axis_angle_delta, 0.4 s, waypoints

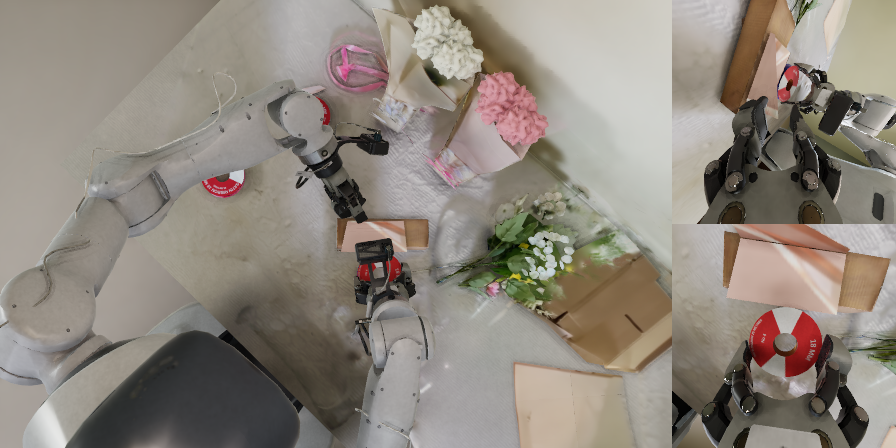R 385 -46 61, 31 40 -86, 78 -62 -1, 94. L 438 68 131, -16 -78 -61, -7 -61 79, 27. Camera 276 -26 1368, 10 9 -99, 67 -74 0

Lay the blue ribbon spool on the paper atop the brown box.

right position: 0.0 -0.2 0.0; rotation: -0.74 -0.29 0.61 0.5; gripper: 7.0
left position: 1.8 4.2 4.6; rotation: 0.28 -0.80 0.53 0.5; gripper: 2.8
